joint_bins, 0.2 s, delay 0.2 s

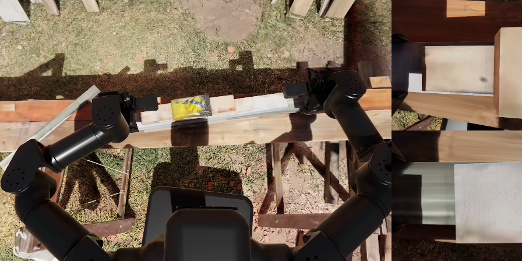R joints -78 -56 96 -66 -4 5 74, 525 -435 38, 0 2 -100, 100 8 0, 68. L joints -76 54 -88 -112 -2 65 -81, 457 263 72, 0 1 -100, -99 -12 0, 63. Camera 158 13 1015, 26 -1 -97, -2 -100 0

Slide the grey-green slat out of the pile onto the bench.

128 126 128 132 128 126 128 66 128 128 128 128 128 128 128 55
